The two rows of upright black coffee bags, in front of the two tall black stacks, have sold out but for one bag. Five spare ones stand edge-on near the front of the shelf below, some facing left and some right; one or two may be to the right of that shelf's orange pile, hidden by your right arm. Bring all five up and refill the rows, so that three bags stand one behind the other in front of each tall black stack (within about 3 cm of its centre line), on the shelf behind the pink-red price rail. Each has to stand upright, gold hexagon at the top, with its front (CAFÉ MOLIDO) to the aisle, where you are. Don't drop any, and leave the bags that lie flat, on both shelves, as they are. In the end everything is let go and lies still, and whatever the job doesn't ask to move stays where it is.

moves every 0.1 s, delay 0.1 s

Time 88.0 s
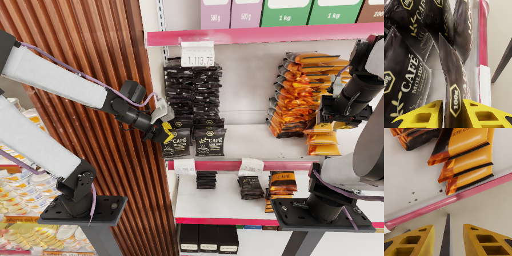C531 R601567355521587546592499460026 L480580375578558520511520403017

L504493498501502498490
L504494498501502498490
L503494498501502498490
L503494498
L503494499
L502494499
L502494500
L502494500
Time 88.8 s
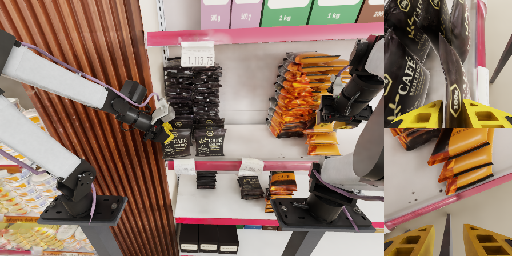C531 R601567355521587546592499460026 L481580374579559519509519402017

L502494501
L502495502
L501496502
L501498502
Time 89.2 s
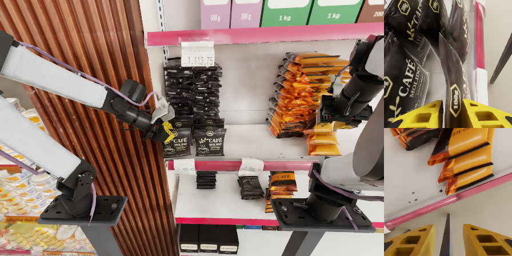C531 R601567355521587546592499460026 L481579374579558519509520402017

L500498502
L500499502
L500498502
L500499502
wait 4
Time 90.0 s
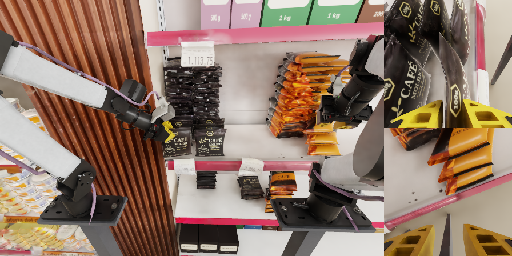C531 R601567355521587546592499460026 L481579374580557519509520402017

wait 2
L500500500500500500514
L500500499500500500513
L500500499500500500511
L499502499
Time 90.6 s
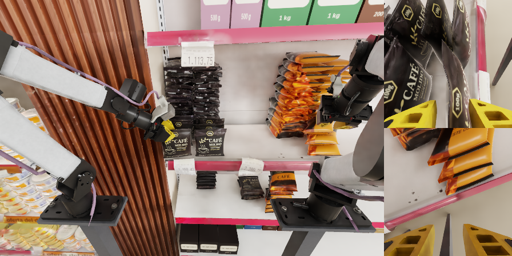C531 R601567355521587546592499460026 L482578374580556520509522403028

L498504499
L498505499
L495496499500497499500
L491488499502495497500
L484476498506491494500
L476472498506488492500
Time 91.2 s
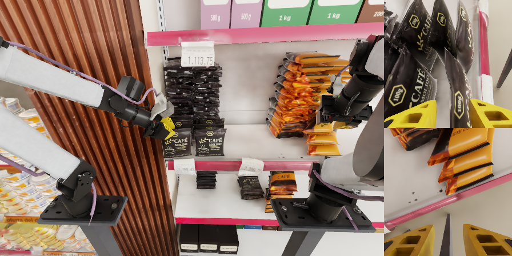C531 R601567355521587546592499460026 L481574375582552523510526404028

L467482495500481492500
L461492493493476493500
L457503486486471496500
L454507483482468500500
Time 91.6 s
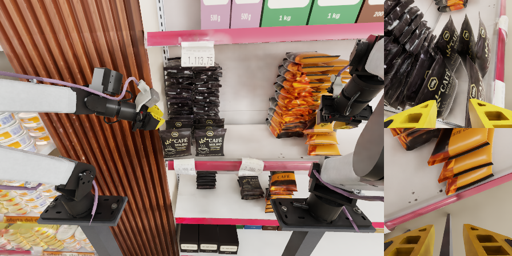C531 R601567355521587546592499460026 L472562374582540541529534410028

L457516480475469505500
L460526478469471510500
L462530476465473515500
L463528472465475518500
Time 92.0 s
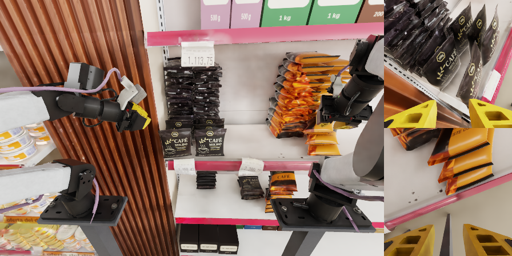C531 R601567355521587546592499460026 L462559368569547555551522417028

L472518473473482516500
L479511477479488514500
L484512485485491510500
L487512491490493507500
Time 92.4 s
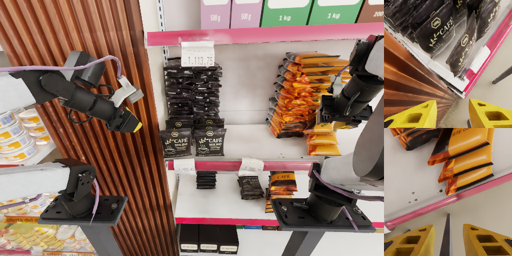C531 R601567355521587546592499460026 L457560362556566550559511420028

L490513495493494505500
L493510497495496504500
L494508499496496503500
L495507500497497503500
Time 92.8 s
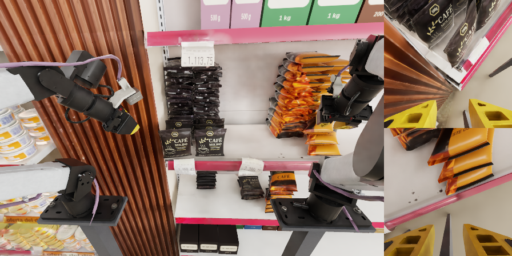C531 R601567355521587546592499460026 L455561360552570548561509421028

L496506500497497502500
L497504500498498502500
L499503500
hold
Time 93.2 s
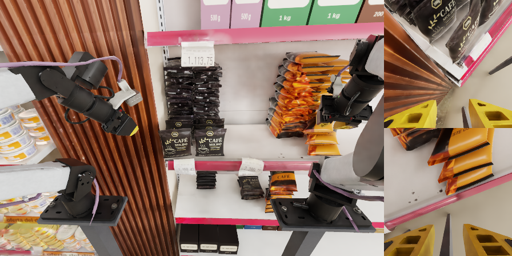C531 R601567355521587546592499460026 L454563360550572548563508423028

hold
hold
hold
hold
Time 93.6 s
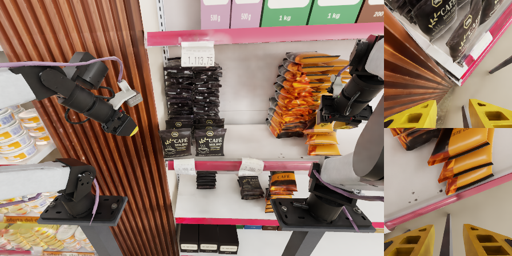C531 R601567355521587546592499460026 L454563360549573548563508423028

hold
hold
hold
hold
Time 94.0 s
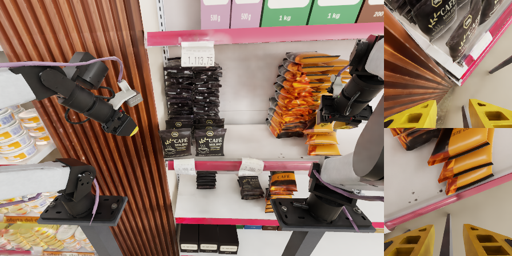C531 R601567355521587546592499460026 L454563360549573548563508423028

hold
hold
hold
hold
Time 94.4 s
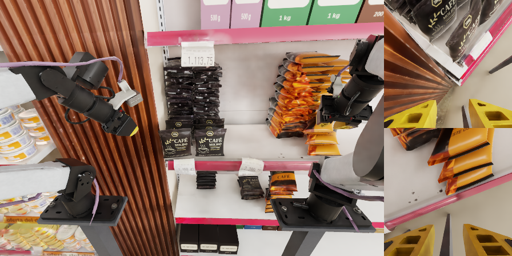C531 R601567355521587546592499460026 L454563360549573548563508423028

hold
hold
hold
hold
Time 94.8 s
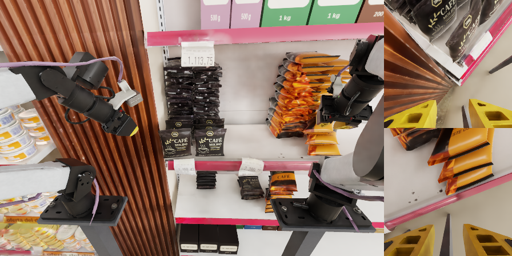C531 R601567355521587546592499460026 L454563360549573548563508423028

done
